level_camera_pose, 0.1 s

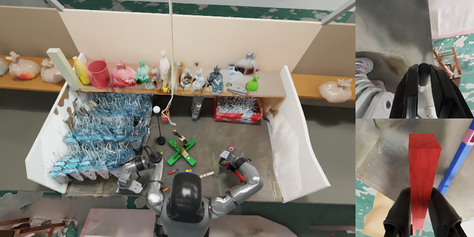R 321 1035 341, 5 99 -14, 70 6 71, 16. L -290 1048 251, -25 97 -2, -27 -9 -96, 13. Camera 1120, 0 83 56, 100 -1 0
R580759335505599486570506571016 L427762313475597498473491404013

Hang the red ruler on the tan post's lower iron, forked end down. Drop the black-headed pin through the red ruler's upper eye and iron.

R568751342482598498560513579000 L422752308455589490471475407000
